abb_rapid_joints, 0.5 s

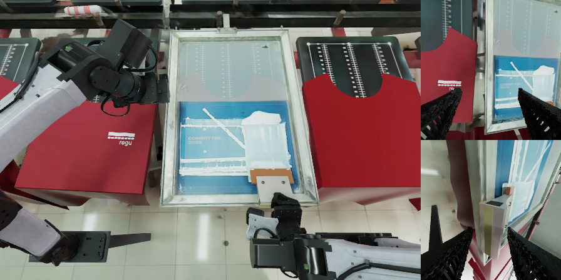R joints 90 87 41 -43 41 -2, 113 -181 47, 66 0 -75, 75 2 66, 60. L joints -35 108 104 -64 -5 -37, 373 164 193, 37 -14 -92, 2 -99 16, 93. Camera 49 2 714, 36 1 -93, 1 -100 -1
T_ROB_R: MoveAbsJ [89.9,87.3,40.7,-42.7,41.0,-2.0], vmax, fine, tool0;
T_ROB_R: g_MoveTo 59.9;
T_ROB_L: MoveAbsJ [-34.7,107.5,104.0,-63.7,-5.2,-36.7], vmax, fine, tool0;
T_ROB_L: g_MoveTo 93.2;

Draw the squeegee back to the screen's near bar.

T_ROB_R: MoveAbsJ [89.4,86.8,39.9,-41.1,40.5,-2.4], vmax, fine, tool0;
T_ROB_R: g_MoveTo 60.1;
T_ROB_L: MoveAbsJ [-34.7,107.5,104.0,-63.7,-5.3,-36.6], vmax, fine, tool0;
T_ROB_L: g_MoveTo 94.0;
